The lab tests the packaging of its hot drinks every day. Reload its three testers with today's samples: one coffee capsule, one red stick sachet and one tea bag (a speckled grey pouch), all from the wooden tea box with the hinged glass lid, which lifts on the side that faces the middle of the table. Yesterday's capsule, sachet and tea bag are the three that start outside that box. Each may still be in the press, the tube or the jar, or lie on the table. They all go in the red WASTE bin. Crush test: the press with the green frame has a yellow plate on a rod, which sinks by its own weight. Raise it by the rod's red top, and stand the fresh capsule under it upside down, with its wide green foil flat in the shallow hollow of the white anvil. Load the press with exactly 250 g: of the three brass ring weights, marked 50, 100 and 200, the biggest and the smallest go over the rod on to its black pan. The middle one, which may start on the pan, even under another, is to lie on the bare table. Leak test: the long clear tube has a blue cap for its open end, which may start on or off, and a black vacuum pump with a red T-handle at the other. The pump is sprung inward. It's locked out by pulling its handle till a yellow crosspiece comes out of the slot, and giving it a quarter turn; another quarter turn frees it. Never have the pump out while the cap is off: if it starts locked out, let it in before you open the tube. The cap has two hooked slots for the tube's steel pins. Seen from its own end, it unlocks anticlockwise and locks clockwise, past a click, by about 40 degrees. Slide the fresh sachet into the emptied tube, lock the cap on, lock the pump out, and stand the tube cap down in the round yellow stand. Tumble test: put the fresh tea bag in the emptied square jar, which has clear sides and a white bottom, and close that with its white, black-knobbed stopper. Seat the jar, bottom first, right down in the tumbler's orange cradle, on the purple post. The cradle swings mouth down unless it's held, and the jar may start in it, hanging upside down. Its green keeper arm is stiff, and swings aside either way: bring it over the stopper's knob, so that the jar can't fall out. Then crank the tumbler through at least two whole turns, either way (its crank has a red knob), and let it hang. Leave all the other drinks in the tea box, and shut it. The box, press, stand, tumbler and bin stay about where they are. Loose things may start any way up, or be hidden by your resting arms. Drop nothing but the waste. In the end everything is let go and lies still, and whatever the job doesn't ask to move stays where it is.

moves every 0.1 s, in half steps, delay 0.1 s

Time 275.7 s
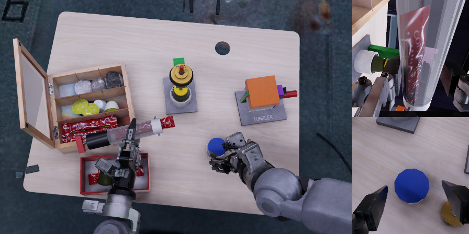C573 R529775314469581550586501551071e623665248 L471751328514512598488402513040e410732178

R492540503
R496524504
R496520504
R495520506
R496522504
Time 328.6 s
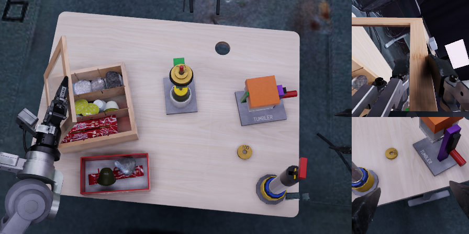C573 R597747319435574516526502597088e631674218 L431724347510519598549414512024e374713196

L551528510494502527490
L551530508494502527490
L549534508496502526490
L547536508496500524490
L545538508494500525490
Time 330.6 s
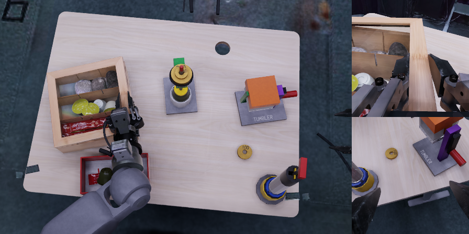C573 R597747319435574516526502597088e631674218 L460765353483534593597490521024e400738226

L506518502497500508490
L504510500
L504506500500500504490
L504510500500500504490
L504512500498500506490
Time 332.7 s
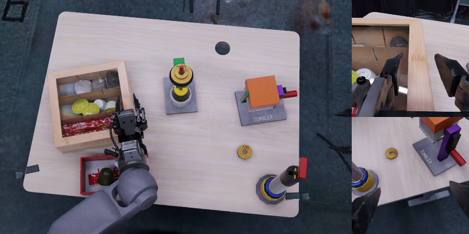C573 R597747319435574516526502597088e631674218 L461768353480535592598500521041e401737227

L481444487500516500540
L462450473500526500536
L455452462498534498517e376414450
L446450458498536500506e371388448
L450448458500536500500
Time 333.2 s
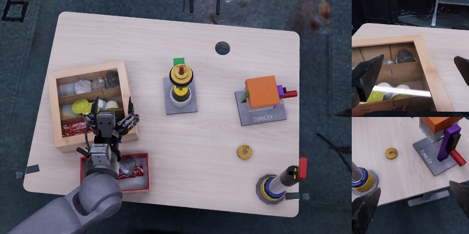C573 R597747319435574516526502597088e631674218 L453756347500536593600500499087e381723222

L451452460500534502500
L453456460498534502500
L461468469498526502500
L470476478500518502500
L489492487500510500500
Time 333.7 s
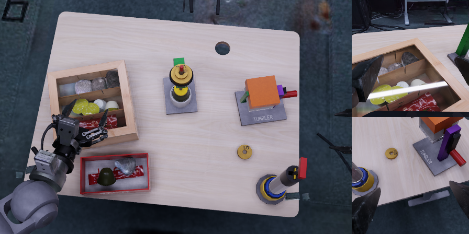C573 R597747319435574516526502597088e631674218 L442745338526537589596500472087e356686217

L496500494
hold
hold
hold
hold
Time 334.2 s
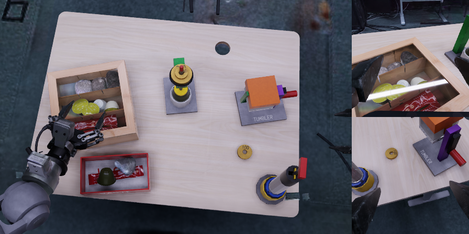C573 R597747319435574516526502597088e631674218 L441745337529537588595500469087e354679218

hold
hold
hold
hold
hold
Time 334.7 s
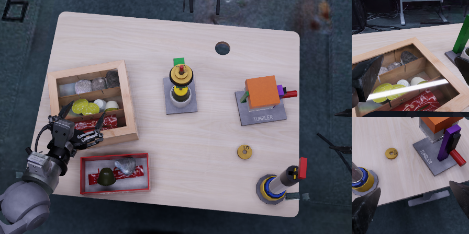C573 R597747319435574516526502597088e631674218 L441745337529537588595500469087e354679218

hold
hold
hold
hold
hold
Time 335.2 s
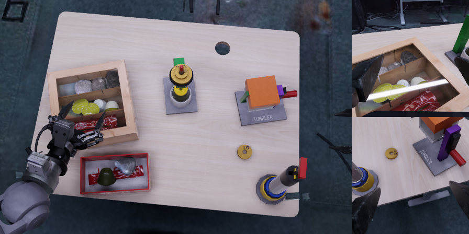C573 R597747319435574516526502597088e631674218 L441745337529537588595500469087e354679218

done
